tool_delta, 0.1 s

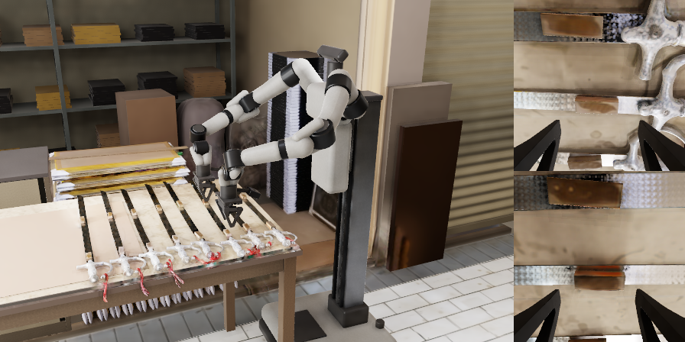R -208 784 1862, 0 100 -1, 34 -1 -94, 63. L -96 759 1582, -1 100 -1, 36 -1 -93, 64. Camera 819, 0 34 94, 100 0 0

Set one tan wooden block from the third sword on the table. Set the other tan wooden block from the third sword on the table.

R500500500500500500499 L497498507501500500499
